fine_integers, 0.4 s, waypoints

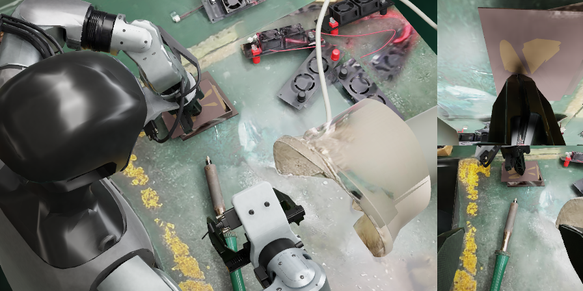R 177 -97 189, 19 80 -57, 97 -23 0, 81. L 267 119 31, 27 -8 -96, 26 97 -1, 0. Camera -12 -275 998, 25 30 -92, 77 -64 0
17728,-9728,18883,-18540,-14777,-9702,8106,26737,11891,3138,3758,28390,-616,0

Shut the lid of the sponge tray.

17724,-9717,18885,-18532,-14764,-9714,8172,26591,11896,3802,3835,28569,-521,2600
